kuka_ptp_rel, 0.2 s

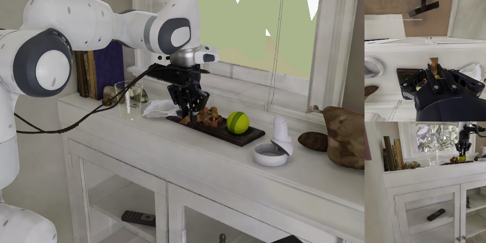R joints 2 5 -16 -99 3 111 2, 603 -138 66, 11 -1 -99, 27 96 2, 28. Camera -492 -622 550, 84 39 -38, 42 -91 0

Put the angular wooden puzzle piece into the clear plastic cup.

PTP_REL {A1 1.53, A2 -2.18, A3 1.59, A4 -1.87, A5 -1.66, A6 3.02, A7 3.89}
GRIP(0.1)
